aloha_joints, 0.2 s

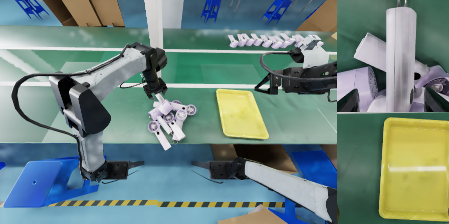R joints -13 77 98 -84 -5 -12, 274 -357 298, 46 -1 -89, 0 -100 1, 98. L joints -31 127 118 -78 8 -62, 370 63 107, -2 -14 -99, 51 -85 11, 60. Camera 52 12 550, 44 -1 -90, 0 -100 2
[-0.538, 2.220, 2.065, -1.361, 0.131, -1.080, 0.61, -0.227, 1.345, 1.706, -1.462, -0.093, -0.209, 1.00]

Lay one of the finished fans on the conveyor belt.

[-0.554, 2.214, 1.982, -1.241, 0.134, -1.087, 0.62, -0.227, 1.345, 1.706, -1.462, -0.093, -0.209, 1.00]
